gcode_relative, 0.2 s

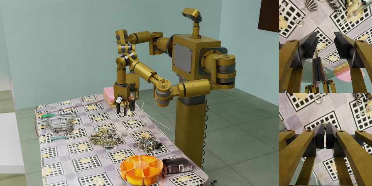R 376 4 119, 8 17 -98, 90 -43 0, 3. L 465 70 129, -10 -36 -93, 76 -63 16, 34. Camera 932 1680 867, -32 -88 -34, -94 34 0

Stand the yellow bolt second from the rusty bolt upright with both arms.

T1 G91 G1 X-27.2 Y-6.0 Z-3.9 A-3.8 B1.9 C-0.3 S0.0
T2 G91 G1 X40.7 Y10.5 Z-16.5 A8.8 B-13.1 C-12.1 S35.3
